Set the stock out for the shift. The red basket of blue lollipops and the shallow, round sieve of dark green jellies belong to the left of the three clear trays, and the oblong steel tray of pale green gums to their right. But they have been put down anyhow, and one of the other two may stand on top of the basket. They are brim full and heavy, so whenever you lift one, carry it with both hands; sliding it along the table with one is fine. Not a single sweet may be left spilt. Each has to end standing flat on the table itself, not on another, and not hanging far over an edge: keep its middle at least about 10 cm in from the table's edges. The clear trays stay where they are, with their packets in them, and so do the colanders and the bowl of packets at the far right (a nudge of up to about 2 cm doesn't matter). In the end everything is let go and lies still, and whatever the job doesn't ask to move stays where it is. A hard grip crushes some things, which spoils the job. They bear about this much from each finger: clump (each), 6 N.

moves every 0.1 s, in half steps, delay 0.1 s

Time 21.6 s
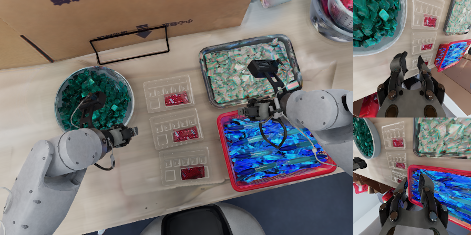C578 R548698294452585521587545520028e627660222 L474704280538587532587455520026e417656189

R650512472496502493500 L627498466502504500500
R647516471497502495500 L625498468e565542513
R645522468 L629500467502504500500e577546514
R644528466495504497500 L631506465
R641530467492504498500e517466436 L630508465500502500500
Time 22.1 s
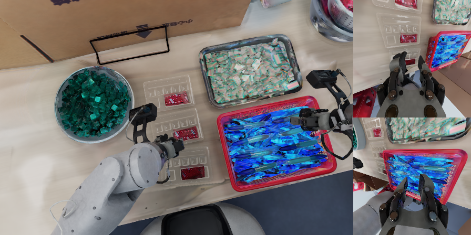C578 R583700287453586520588543520028e643646204 L504704273536587533588456519028e432665192

R634534472494504499500e513470452 L627514468
R630538473495504497500 L631518467498502500500
R582542482 L596526477
R539542493 L562528490e579514471
R509524496e507488506 L525520500e547508476
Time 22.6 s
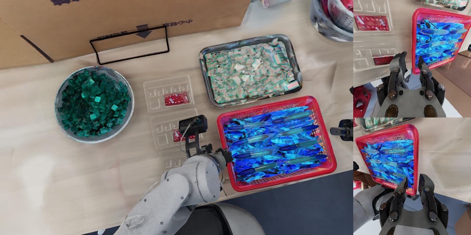C578 R611709282455587518589543517028e645641194 L532708268535587533589458517028e455673191

R502508500e507488506 L512508493
hold
hold
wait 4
R490510500 L508512502
R481520502 L515526506
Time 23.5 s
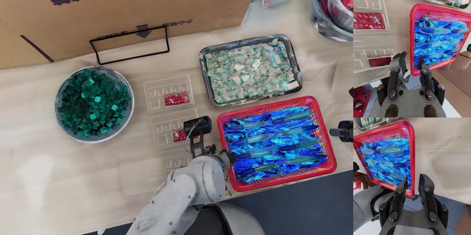C578 R611712282455587518589543517028e646640195 L534710267535588533589458518028e461674188

R481524504 L515532506500498500500e546504472
R484524507 L513530507e550502469
R488520507 L512524503
R490516506 L505520503
R497508505500498500472 L503510503500500500472e519500490
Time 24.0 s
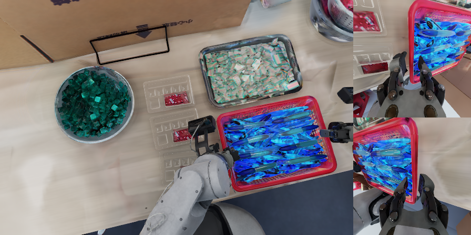C578 R607717283455587517589543517028e645641196 L537717269535588533589458518028e469674184

R500502502500498500472 L502504500500500500472e517500490
R500498502502498500484 L502500499498500500484
R500498502502500500487 L502500499498500500487
R500498502500500500487 L502500499500500500487
R500498502500500500487 L502500499500500500487
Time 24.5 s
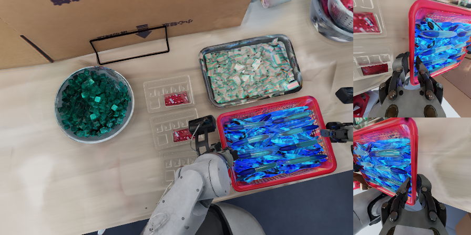C578 R607718283454587517589543518014e645641197 L537718269535588533589458518014e471674183

R498490501 L502492499
R498482501 L502484499
R497464503 L504466501
R496450507 L503448505e518498500
R496452507 L502446509e523498497
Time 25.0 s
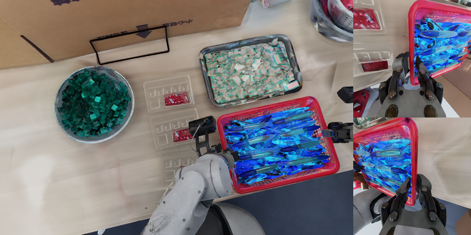C578 R607714282455588516589543517014e646641197 L537715268534589532589459519014e471674184

R499460506 L505456505
R499478504 L505472505
R499490504e506490501 L504484507
R497496503e506490501 L503488505
R497496503 L503490505
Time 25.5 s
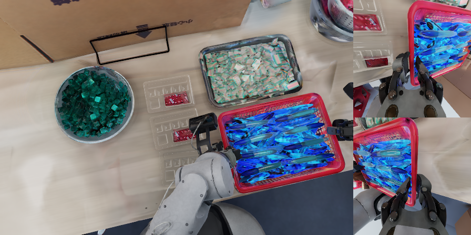C578 R607709283455588516589543517014e646639196 L537709269534588532589459519014e473674184

R497496503 L503490505
R498496501 L503490505
R498496501 L503490505
L503492503
L504496501
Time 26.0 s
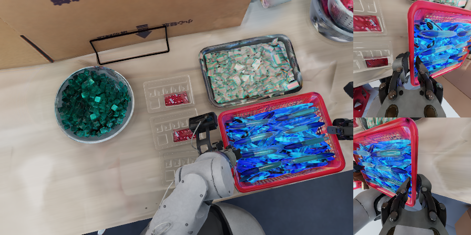C578 R607708283455588517589542518014e647639196 L537708269534588533589458519014e473674184

L504496501
L504496501
R481496493 L487492495
R465490490 L470488489
R431492480 L435492479
R406496472 L410498471e464504444
R385498467 L389502464e454502432
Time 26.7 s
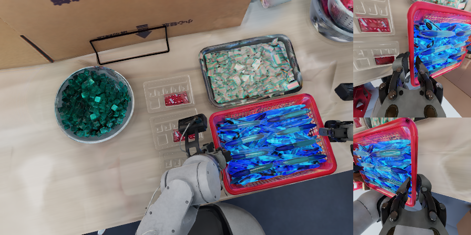C578 R598707281455588517589542517014e646639196 L528706267535588534589458518014e467674180

R377498465 L382504460
R372496466 L378504461
R372494468 L378504461498498500490
R371494470501494502490 L378504461
R371492470503494503490e467556546 L378506461e406468445
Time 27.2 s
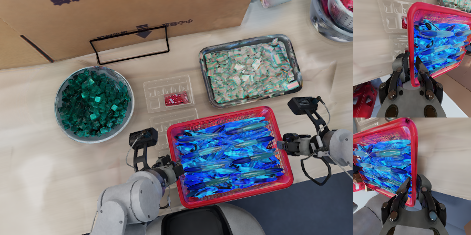C578 R568708272456588517589542516014e644644201 L498706259535587534589457518014e453672165

R369492471503496503490e451570544 L377504463e401458448
R363490472 L371504464
R364488474501496504490 L370504465
R364488474503496505490 L371506464e436446448
R364488476503496505490e398576540 L370506465498496501490e431440453
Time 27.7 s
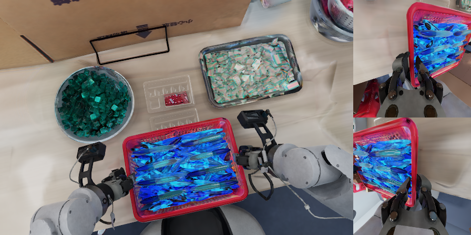C578 R538708264456588516590541517014e631659212 L468705251536587534588457518014e436663152

R363490472501496504490e384574530 L369508461
R360490473501498506490 L367508465
R360488473 L369506465e455446471
R361488471 L369506465e450442476
R359488471 L369506463
